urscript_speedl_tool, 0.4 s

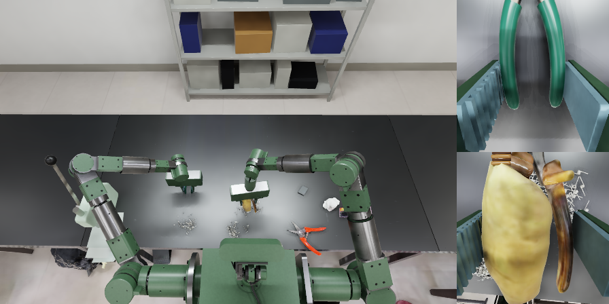R 64 1120 432, 0 100 0, 99 0 13, 58. L -218 1183 523, 0 100 0, 100 0 1, 41. Camera 1206, -2 85 52, 100 2 0

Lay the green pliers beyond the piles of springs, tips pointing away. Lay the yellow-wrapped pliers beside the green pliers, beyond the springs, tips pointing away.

speedl(in_tool([0.124, -0.085, -0.005, 0.00, 0.02, 0.09]), a=5) # right
rq_move(206) # right
speedl(in_tool([0.002, 0.001, 0.003, 0.00, 0.01, 0.01]), a=5) # left
rq_move(81) # left
